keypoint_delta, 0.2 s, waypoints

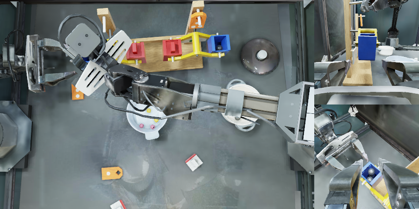R -184 631 205, -68 50 53, 62 1 79, 26. L -239 743 204, 99 -5 9, 9 -3 -100, 59. Camera 857, -1 99 12, 100 1 0

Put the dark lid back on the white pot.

R507502493484501480518501521 L500500500501499497499499506
